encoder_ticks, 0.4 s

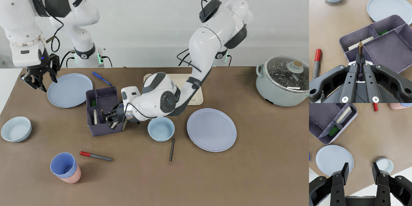R joints 14 -6 -11 -107 -4 101 -52, 529 -385 292, 1 -6 -100, 84 -53 4, 48. L joints -20 52 -35 -67 -24 125 84, 559 -205 113, -26 -70 -67, -95 32 3, 6. Camera 1041 -33 886, -58 3 -81, 3 100 2
2210,1976,1928,836,1999,3193,1453,48,1824,2642,1649,1291,1778,3473,2999,6

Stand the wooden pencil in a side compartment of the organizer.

2210,1976,1928,836,1999,3193,1453,49,1832,2631,1647,1277,1775,3482,3019,0
